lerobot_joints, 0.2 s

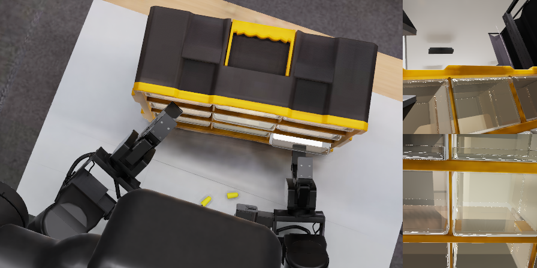R joints 9 -19 40 -67 69 16 -67, 326 -133 150, 89 29 34, -34 -5 94, 105. L joints 38 22 -19 -110 -99 11 47, 271 105 298, 81 -45 38, 45 7 -89, 66. Camera 110 -4 1248, 15 5 -99, 33 -94 0
{"right_j1.pos": 9.2, "right_j2.pos": -19.0, "right_j3.pos": 40.2, "right_j4.pos": -66.8, "right_j5.pos": 68.9, "right_j6.pos": 16.4, "right_j7.pos": -67.3, "right_grip.pos": 99, "left_j1.pos": 37.5, "left_j2.pos": 22.2, "left_j3.pos": -18.8, "left_j4.pos": -109.8, "left_j5.pos": -99.4, "left_j6.pos": 10.7, "left_j7.pos": 47.5, "left_grip.pos": 62}

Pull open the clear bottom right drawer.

{"right_j1.pos": 13.4, "right_j2.pos": -20.4, "right_j3.pos": 40.3, "right_j4.pos": -69.5, "right_j5.pos": 69.1, "right_j6.pos": 17.8, "right_j7.pos": -69.4, "right_grip.pos": 97, "left_j1.pos": 37.5, "left_j2.pos": 22.1, "left_j3.pos": -18.8, "left_j4.pos": -109.8, "left_j5.pos": -99.4, "left_j6.pos": 10.7, "left_j7.pos": 47.4, "left_grip.pos": 61}
